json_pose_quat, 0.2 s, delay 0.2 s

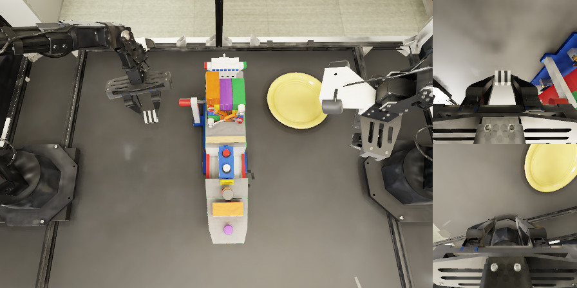R 65 -273 183, 0 0 -100, 95 -30 0, 41. L 172 180 70, -39 -10 -91, 14 -99 5, 30. Camera -119 9 684, 32 0 -95, -1 -100 -1
{"right": {"position": [0.065, -0.273, 0.183], "rotation": [0.001, 0.805, 0.593, -0.001], "gripper": 0.041}, "left": {"position": [0.172, 0.180, 0.070], "rotation": [0.039, 0.976, 0.065, -0.204], "gripper": 0.030}}

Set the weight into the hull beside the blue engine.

{"right": {"rotation": [0.000, 0.806, 0.592, -0.001], "gripper": 0.040}, "left": {"position": [0.107, 0.153, 0.121], "rotation": [0.058, 0.990, -0.026, 0.127], "gripper": 0.000}}
